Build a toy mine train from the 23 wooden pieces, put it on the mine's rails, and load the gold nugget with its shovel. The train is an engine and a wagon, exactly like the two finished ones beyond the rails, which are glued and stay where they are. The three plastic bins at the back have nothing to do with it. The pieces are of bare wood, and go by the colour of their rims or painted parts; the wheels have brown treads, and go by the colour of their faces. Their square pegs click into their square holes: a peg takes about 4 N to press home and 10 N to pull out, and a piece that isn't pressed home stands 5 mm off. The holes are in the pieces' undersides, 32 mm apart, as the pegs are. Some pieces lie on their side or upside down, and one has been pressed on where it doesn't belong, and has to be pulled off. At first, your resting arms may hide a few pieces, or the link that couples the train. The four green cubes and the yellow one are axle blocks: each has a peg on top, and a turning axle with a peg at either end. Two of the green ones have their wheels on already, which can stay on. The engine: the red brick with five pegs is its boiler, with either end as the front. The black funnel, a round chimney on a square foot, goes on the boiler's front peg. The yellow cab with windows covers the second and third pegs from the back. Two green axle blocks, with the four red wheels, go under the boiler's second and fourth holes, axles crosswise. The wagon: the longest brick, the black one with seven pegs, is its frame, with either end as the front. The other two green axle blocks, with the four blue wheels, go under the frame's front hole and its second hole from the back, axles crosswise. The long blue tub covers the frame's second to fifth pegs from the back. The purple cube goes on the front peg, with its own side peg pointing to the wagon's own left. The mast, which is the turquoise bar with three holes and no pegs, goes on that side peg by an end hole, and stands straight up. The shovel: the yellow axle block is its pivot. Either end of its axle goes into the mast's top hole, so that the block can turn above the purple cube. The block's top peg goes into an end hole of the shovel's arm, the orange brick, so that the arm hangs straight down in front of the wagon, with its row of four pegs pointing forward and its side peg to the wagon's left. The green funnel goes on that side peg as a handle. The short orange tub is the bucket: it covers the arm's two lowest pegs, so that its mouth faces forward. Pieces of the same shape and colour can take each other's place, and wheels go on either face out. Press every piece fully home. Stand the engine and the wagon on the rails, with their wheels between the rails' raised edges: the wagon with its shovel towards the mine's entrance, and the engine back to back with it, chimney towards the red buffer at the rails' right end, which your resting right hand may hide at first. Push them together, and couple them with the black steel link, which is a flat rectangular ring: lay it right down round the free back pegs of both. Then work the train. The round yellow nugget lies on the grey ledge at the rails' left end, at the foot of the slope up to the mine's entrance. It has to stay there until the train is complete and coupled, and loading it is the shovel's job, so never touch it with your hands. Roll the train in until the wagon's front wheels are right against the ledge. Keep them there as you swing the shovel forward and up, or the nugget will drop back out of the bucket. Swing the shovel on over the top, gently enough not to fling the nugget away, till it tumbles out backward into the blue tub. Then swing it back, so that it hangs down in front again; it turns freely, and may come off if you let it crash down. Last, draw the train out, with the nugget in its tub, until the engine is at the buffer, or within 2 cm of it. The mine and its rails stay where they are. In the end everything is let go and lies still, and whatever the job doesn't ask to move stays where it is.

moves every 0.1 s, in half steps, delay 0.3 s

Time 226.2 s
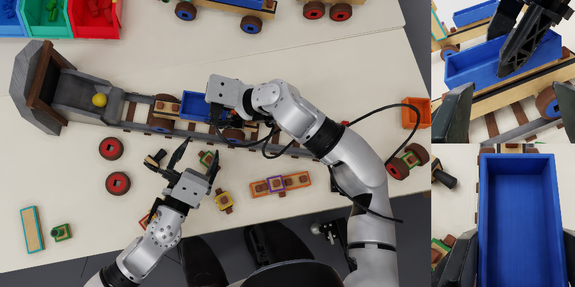C577 R494677310429569514514495599052e556646274 L493670292538513592587528460054e446667217

R522558490484506485490
R525564488483506483490
R527568487483508483490
R529572485483508481490
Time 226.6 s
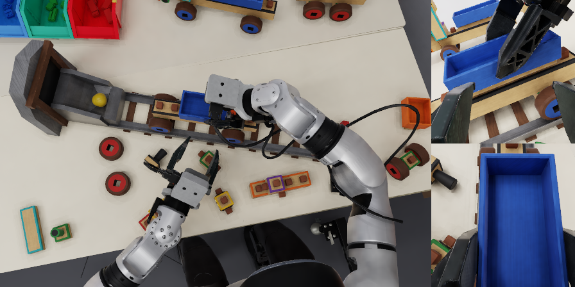C577 R493677311429569514514495599052e555646274 L493670292538513592587528460054e446667217

R531576483481508480490
R533578484480508478490
R538586482478508478490
R540592481476510475490
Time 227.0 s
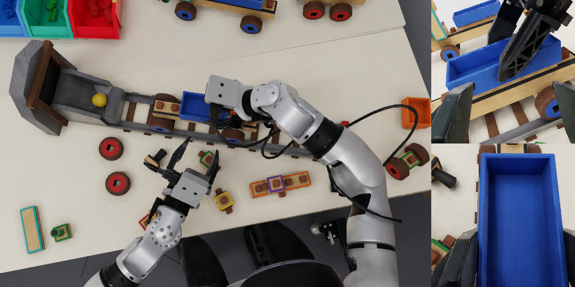C577 R494678311429569514515495599052e555647274 L493670292538513592587528460054e446667217

R542594481476510473490
R500500500500500500490
hold
R503512496
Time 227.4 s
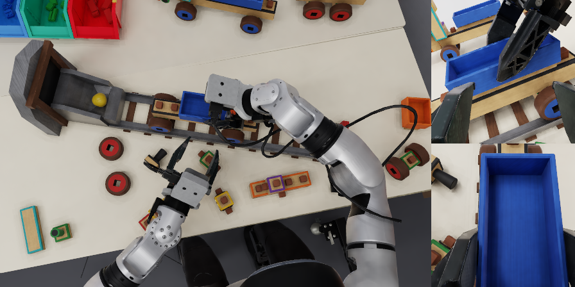C577 R493678311429569513514497599052e555647274 L493670292538513592587528460054e446667217

R505516497
R505518497495502495490
R507518497495502495490
R507518497495502495514 L500500500500500500494
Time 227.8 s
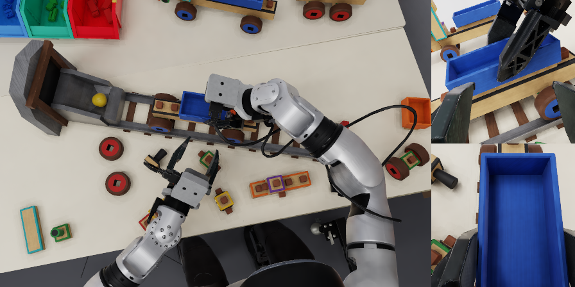C577 R493678311429569512514497599052e555647274 L493670292538513592587528460054e446667217

R505518497497502495513 L500500500500500500494
R507518497497502495511
R500506498
hold
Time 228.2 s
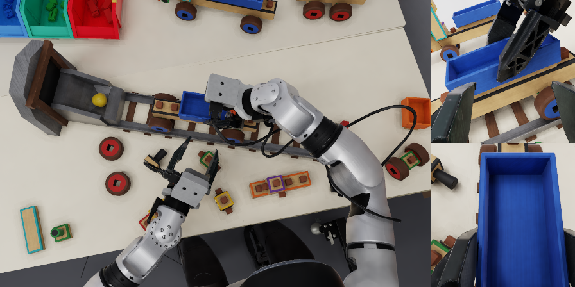C577 R494679310429569512515498599057e555647274 L493670292538513592587528460051e446667217

hold
hold
R511488498
R521476496
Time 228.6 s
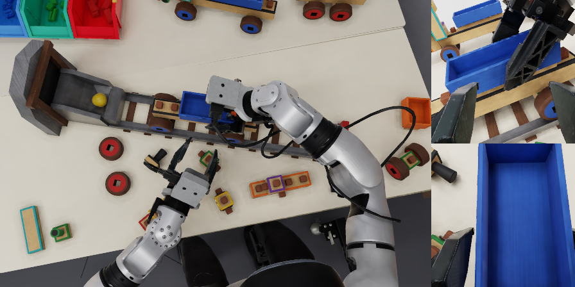C577 R494681310430571512516499599063e555647274 L493670292538513592587528460049e446667217

R538456493
R547442488
R532454492
R521468484497496506500 L507506495493506505500
R518478477497492508500 L514512490486512510500
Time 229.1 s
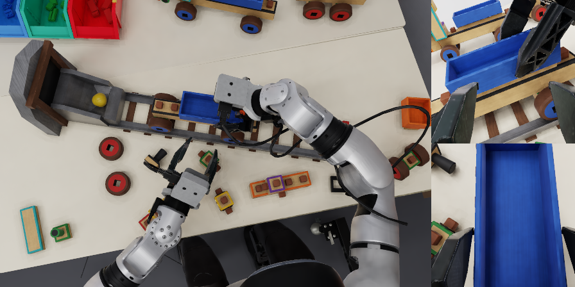C577 R500677310432572513516498599063e559646273 L493670292538513592587528460049e446666217

R538474470498492510500 L522518482477520514500
R547476464498490510500 L526522478472524517500
R548474458498486512500 L527524474470526519500
R547476456499484514500 L525524474470526519500
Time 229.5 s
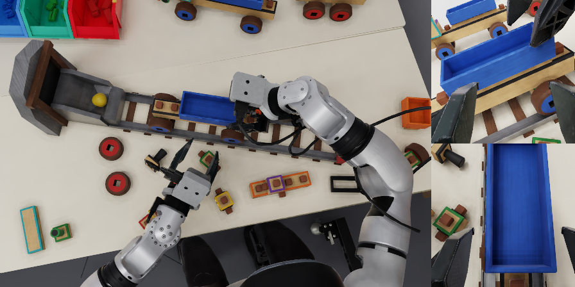C577 R506672308431571511514499599063e566643272 L494671291541518589584530455049e445665218

R547484456499484516500 L525528472468526519500
R547488454499484516500 L523528472466526520500
R543492455499482516500 L523528472466526520500e498468542
R545498455501482516500 L521532471466524520500
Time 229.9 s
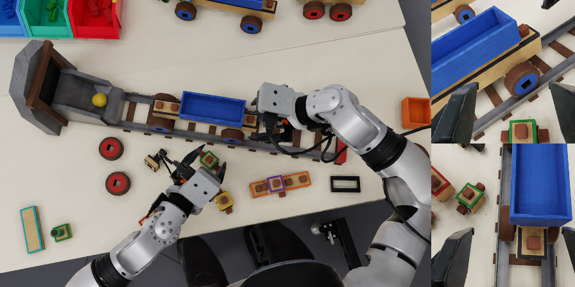C577 R516670301427568506508501600063e577643267 L499674288551536578573530438049e443659222

R542506457501484516500 L519536471466524520500
R540510457501484514500 L519536471466524520500
R534514457503484515500 L519534473465524522500
R534522459503484515500 L521534475465522522500
